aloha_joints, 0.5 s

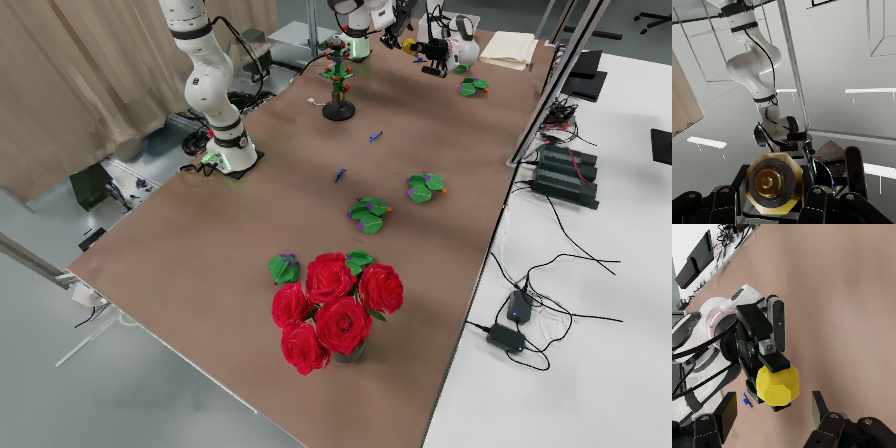R joints 26 0 19 -121 38 156 35, 459 -16 375, 24 62 -75, -23 -71 -67, 67. L joints -6 49 -26 -87 -80 83 -37, 471 13 338, -53 -80 29, 85 -49 22, 45. Camera 859 -1159 866, -32 51 -80, 86 50 -3
[-0.096, 0.852, -0.448, -1.514, -1.405, 1.441, -0.647, 0.51, 0.459, -0.006, 0.339, -2.109, 0.669, 2.716, 0.612, 0.77]

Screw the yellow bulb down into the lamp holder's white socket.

[-0.096, 0.852, -0.448, -1.514, -1.405, 1.441, -0.647, 0.05, 0.473, 0.088, 0.359, -2.077, 0.690, 2.795, 0.583, 0.77]
